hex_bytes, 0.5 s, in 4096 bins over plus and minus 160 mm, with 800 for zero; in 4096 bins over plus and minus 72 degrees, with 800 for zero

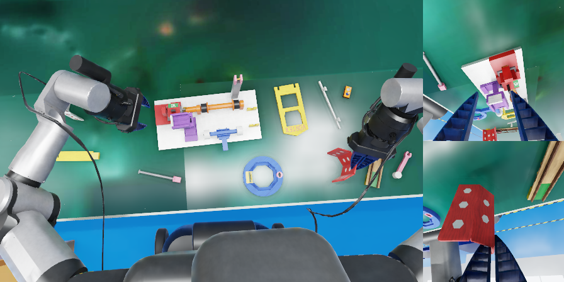R 419 948 68, -13 85 -50, 96 -3 -29, 5. L -193 936 219, 34 94 2, 16 -8 98, 51. Camera 1071, 0 99 15, 100 0 0

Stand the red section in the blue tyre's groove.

5B81D988092E7F5A01FFFE4D7675B885A9B5A8D8D6
